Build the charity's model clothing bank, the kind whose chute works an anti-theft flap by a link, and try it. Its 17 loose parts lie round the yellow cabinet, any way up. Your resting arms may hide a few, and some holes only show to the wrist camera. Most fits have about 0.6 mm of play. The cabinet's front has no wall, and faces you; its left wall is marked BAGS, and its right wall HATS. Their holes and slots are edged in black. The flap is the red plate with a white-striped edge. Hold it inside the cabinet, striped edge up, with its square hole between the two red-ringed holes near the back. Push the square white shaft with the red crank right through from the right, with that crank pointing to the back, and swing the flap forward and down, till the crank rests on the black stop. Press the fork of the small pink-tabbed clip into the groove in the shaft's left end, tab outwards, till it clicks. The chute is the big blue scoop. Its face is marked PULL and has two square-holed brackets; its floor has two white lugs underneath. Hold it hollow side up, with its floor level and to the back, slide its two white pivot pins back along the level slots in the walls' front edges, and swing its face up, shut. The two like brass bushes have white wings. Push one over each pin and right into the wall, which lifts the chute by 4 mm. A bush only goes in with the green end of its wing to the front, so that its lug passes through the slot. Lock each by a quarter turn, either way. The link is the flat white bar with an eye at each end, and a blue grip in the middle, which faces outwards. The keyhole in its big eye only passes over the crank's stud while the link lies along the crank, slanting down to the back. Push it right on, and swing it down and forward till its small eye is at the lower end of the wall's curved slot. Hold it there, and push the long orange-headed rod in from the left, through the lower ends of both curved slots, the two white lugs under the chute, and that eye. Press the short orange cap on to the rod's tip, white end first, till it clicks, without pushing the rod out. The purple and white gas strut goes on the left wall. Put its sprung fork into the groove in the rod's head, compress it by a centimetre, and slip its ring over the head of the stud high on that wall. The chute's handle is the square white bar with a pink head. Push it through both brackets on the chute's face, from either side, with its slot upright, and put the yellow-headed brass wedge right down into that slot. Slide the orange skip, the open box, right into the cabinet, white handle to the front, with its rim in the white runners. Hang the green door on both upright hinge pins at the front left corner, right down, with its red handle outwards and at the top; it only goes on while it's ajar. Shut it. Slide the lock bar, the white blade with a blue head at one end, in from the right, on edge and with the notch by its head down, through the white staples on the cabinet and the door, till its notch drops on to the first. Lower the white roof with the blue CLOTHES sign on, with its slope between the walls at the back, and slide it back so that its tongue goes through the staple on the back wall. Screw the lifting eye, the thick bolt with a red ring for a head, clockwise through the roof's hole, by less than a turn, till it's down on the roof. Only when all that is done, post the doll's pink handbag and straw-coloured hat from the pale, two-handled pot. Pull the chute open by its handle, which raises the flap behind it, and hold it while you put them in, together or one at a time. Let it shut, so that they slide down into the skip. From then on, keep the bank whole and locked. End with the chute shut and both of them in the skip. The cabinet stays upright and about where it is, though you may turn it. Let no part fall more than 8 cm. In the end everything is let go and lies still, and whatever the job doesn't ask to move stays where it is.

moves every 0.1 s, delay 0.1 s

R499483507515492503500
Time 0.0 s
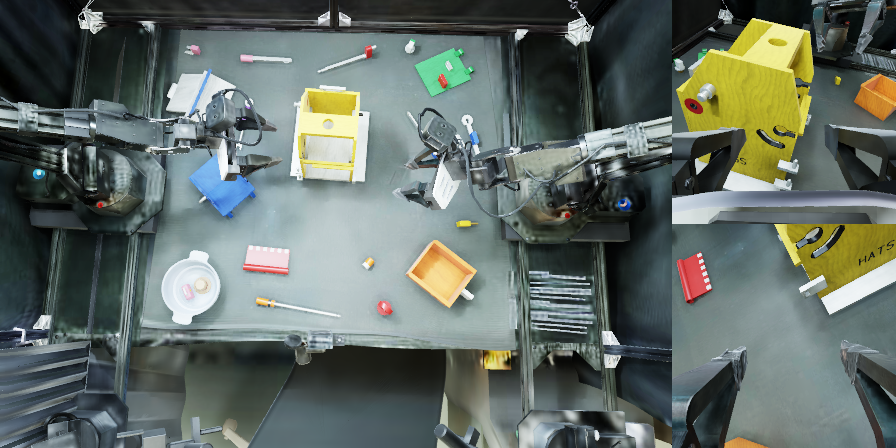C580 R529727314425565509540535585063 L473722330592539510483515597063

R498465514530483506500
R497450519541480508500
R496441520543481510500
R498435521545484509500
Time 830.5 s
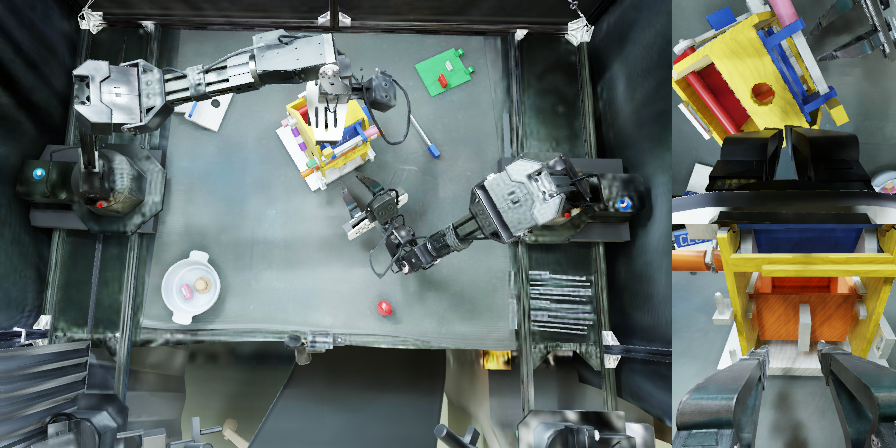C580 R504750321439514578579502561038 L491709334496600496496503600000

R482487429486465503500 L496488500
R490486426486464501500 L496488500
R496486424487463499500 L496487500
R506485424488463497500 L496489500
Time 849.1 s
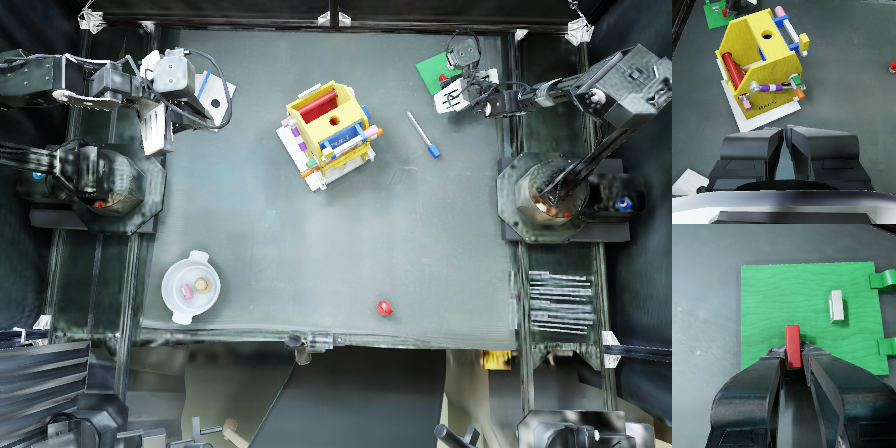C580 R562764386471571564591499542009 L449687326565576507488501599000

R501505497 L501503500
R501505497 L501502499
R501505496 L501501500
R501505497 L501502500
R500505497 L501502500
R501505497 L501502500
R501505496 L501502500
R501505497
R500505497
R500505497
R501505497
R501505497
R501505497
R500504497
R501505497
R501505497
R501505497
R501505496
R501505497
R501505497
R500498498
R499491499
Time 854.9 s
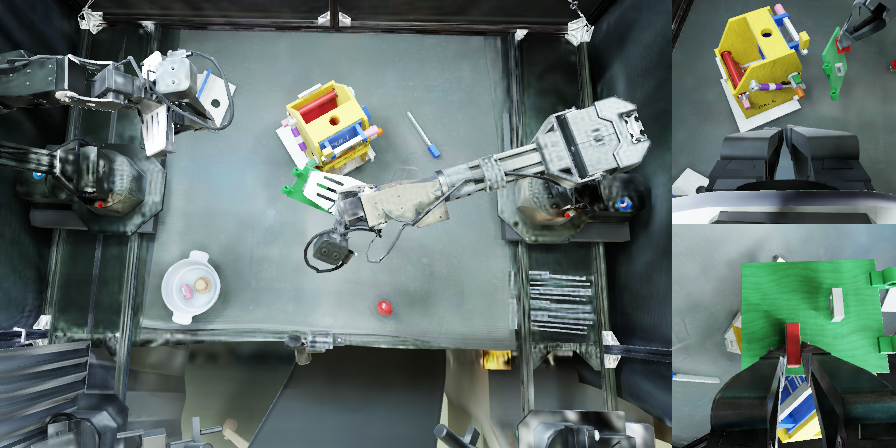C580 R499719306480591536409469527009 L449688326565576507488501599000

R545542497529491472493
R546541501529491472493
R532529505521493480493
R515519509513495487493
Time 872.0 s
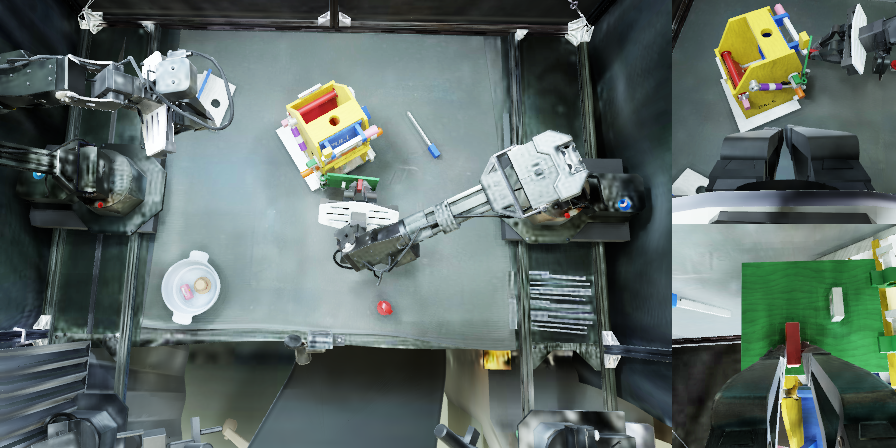C580 R511742317507570571401499511009 L449688326565576507488501599000

R500505500
R500506500
R500507500
R500508500
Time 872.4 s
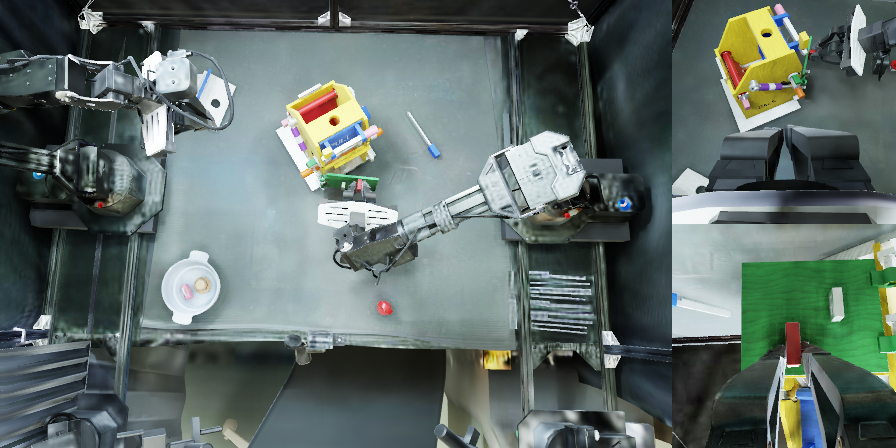C580 R511742317508570571401501511009 L449688326565576507488501599000

R500508500
R500507500
R501508499
R501507499
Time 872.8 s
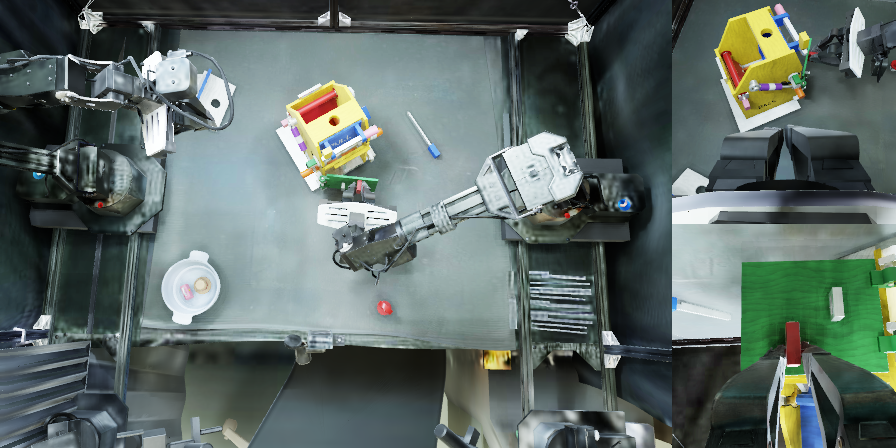C580 R511744317508570571401501511009 L449688326565576507488501599000

R501505500
R501504500
R501504500
R501504500
R501504500
R501504500
R501504500
R500504500
R501504500
R502504500
R501504500
R501504500
R501503500
R501503500
R501503500
R501504500
R501504500
R501504500
R501504500
R501504500
R501503500
R501503500
R501503500
R501502500
R501502500
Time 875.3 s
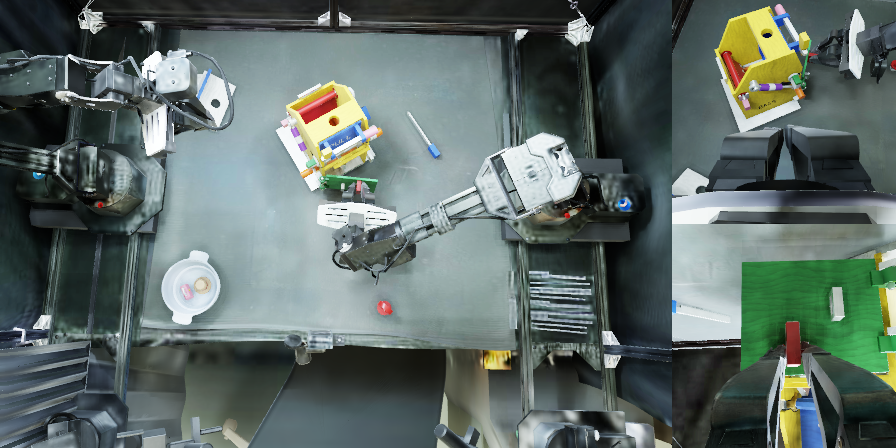C580 R511745317508570571401501511009 L449688326565576507488501599000

R500501500500500500514
R499500499500500500513
R500500500500500500510
hold
R501499502
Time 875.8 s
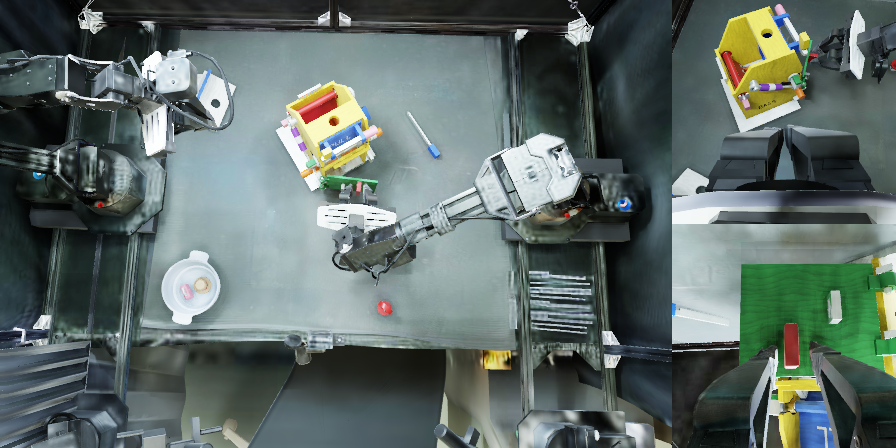C580 R511745316507571571401500510020 L449688326565576507488501599000

R501498502
R501499502
R501498502
R500498502
R501498502
R500498501
R501499502
R501498501
R500499501
R501498501
R501498502
R501498501
R501498502
hold
R500499502
hold
R501499502
R500498502
R501498502
hold
R500499501
hold
R500498502
R500498502
R501498505501497500500
R501497507501494500500
R502497510501492500500
R502495511501491501500
R501494509501495501500
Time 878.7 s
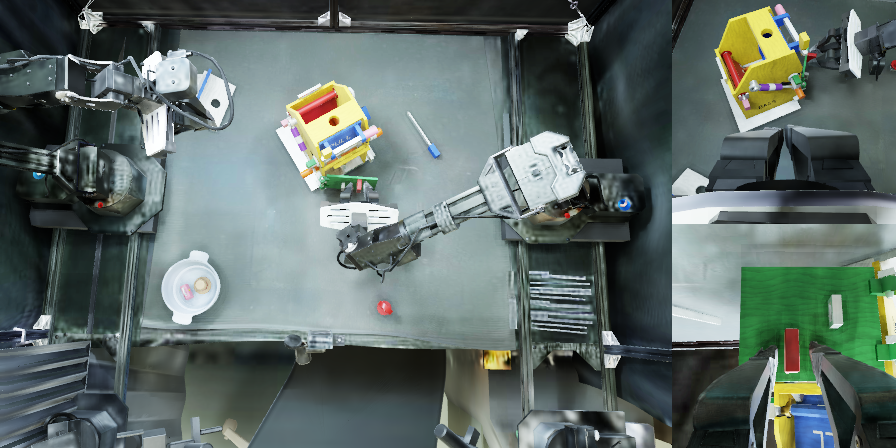C580 R511746318503570571400501503021 L449688326565576507488501599000

R501495509501494500500
R501495510501492500500
R501496512501489501500
R501496510501493501500
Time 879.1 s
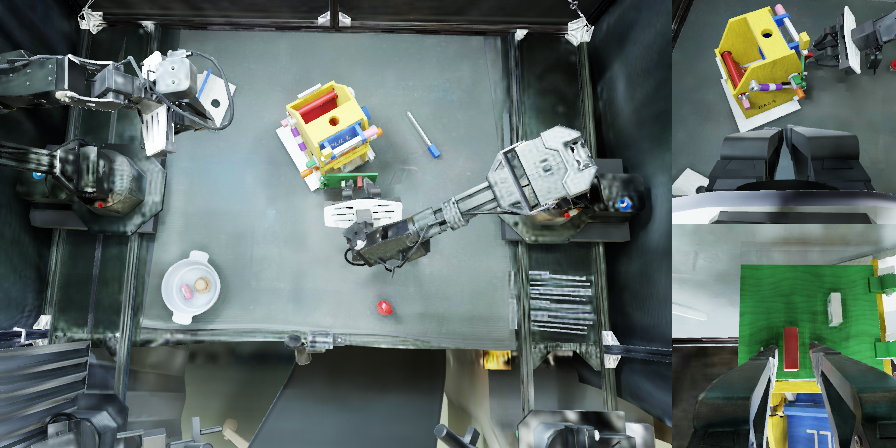C580 R511746319496569572400501493021 L449688326565576507488501599000

R500496511500492500500
R501496513500491500500
R500496513500490500500
R500496516501490500500
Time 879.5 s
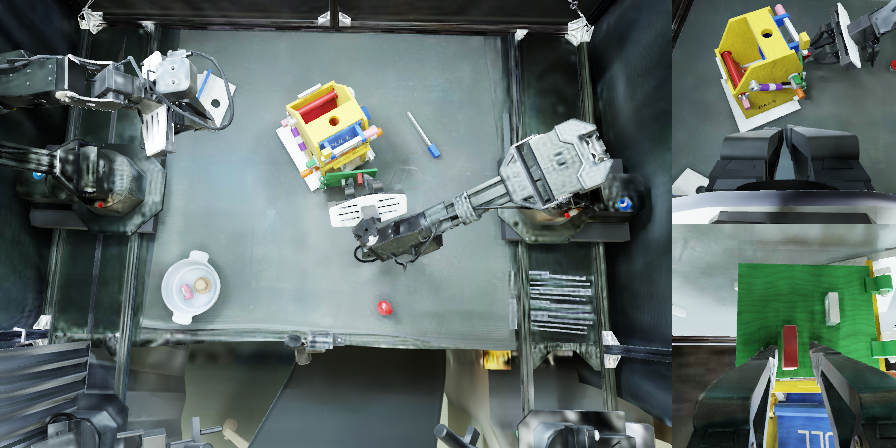C580 R510745321486570570402500481021 L449688326565576507488501599000

R499497515501489500500
R499497515501489500500
R499497514501489500500
R500498515501489500500
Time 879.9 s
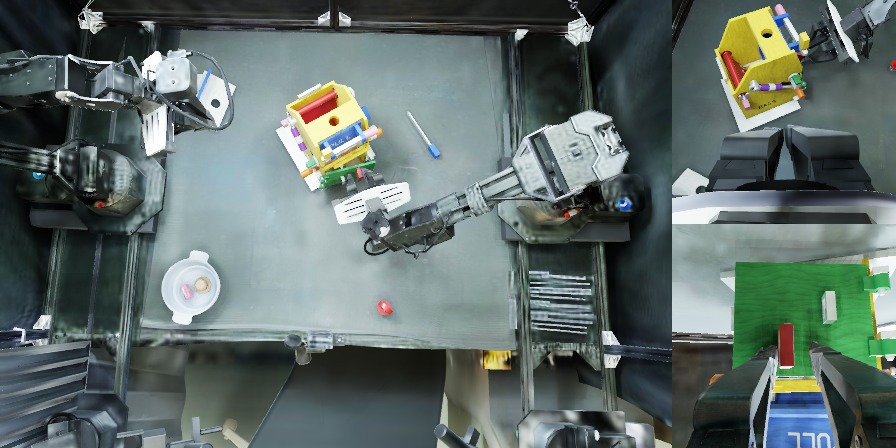C580 R509745323476570568406501467021 L449688326565576507488501599000

R499498514501489500500
R499498514501489500500
R498498514500489500500
R498498513500490500500
